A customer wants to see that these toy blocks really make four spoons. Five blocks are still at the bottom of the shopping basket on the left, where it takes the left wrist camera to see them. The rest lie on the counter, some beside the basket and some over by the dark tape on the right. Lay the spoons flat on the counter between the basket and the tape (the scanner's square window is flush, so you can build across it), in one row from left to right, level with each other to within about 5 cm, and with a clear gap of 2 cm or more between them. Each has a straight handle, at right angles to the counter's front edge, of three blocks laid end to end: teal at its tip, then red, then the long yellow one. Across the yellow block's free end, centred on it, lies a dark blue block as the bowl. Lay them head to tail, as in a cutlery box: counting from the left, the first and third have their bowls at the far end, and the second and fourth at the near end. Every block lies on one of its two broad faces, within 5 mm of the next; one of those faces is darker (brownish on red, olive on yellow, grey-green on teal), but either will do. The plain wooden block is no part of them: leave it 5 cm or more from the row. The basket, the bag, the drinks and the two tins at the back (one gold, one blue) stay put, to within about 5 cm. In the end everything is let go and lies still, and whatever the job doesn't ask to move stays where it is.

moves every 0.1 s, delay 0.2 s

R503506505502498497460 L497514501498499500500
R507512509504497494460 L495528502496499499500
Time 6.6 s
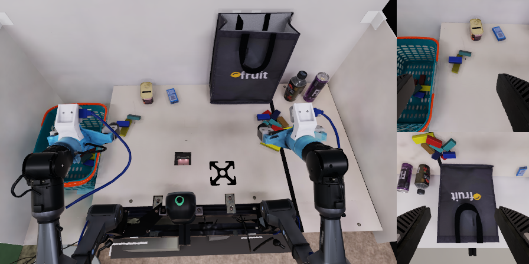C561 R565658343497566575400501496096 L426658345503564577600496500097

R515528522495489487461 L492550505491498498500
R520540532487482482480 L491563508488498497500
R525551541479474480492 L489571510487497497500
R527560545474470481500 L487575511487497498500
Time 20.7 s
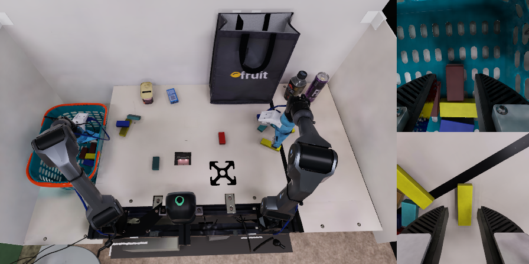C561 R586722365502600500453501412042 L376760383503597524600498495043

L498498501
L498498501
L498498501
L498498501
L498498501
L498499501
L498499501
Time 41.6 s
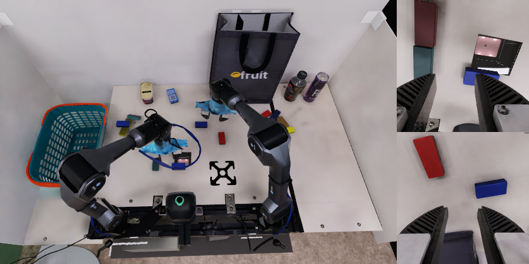C561 R526719391501599515403497524043 L467721348503600504597497525044

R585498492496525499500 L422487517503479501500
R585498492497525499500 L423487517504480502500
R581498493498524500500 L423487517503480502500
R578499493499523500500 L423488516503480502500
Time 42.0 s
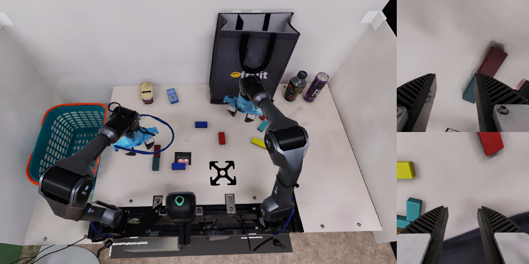C561 R554717391506599511414499552043 L440717355500600508587496550044

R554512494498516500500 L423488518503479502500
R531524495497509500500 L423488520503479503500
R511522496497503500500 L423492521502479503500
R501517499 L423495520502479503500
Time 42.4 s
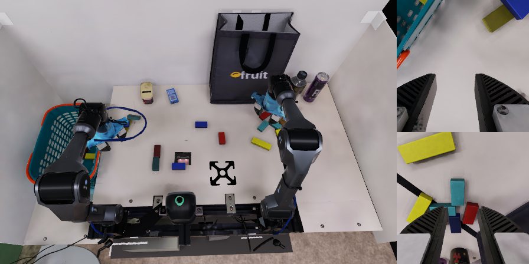C561 R575718390509599508428500569043 L414714360495599512571495570044

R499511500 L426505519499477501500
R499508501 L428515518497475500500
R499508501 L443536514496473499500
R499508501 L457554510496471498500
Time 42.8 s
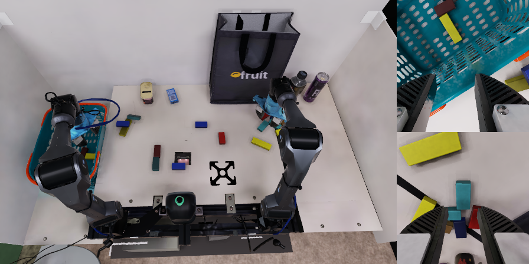C561 R576721390509599507428501569043 L386717367490599508547497588044

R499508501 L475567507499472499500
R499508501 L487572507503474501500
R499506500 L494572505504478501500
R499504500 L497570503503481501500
